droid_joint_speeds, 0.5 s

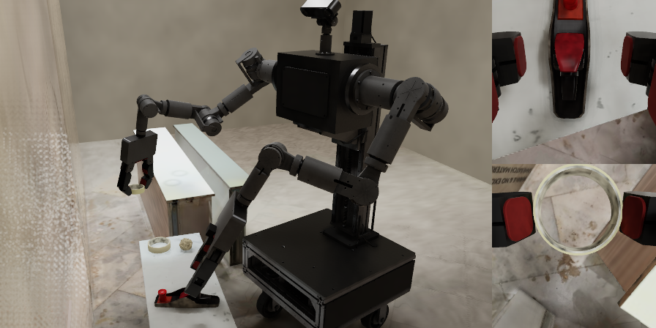R joints 143 -70 80 52 8 -97 -119, 562 -718 540, 9 -23 -97, -93 -37 0, 62. L joints -120 -93 139 -85 -13 77 -16, 686 118 575, 40 -29 -87, -62 -79 -2, 106. Torso joints 395. Base. Camera 1193 1135 1357, -53 -77 -34, -82 57 0

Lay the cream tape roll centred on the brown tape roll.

[0.11, -0.53, -0.94, 0.28, 0.52, 0.07, -0.49, 0.53, 0.00, 0.00, 0.00, 0.00, 0.00, 0.00, 0.00, 0.00, 0.000, 0.000, 0.000, 0.009]
